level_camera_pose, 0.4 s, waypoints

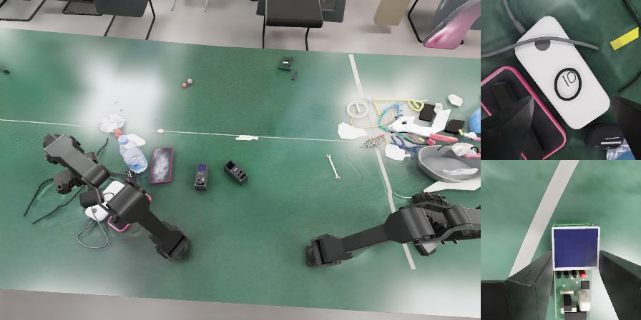R 618 875 209, -9 99 14, 87 1 49, 32. L -478 809 345, -13 99 -5, -39 0 92, 63. Camera 921, 1 87 49, 100 -1 0
R654719302491599514587501549032 L381702336487599495461500592063

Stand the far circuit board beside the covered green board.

R636699308492598516592501538026 L381702336487599495461500592062
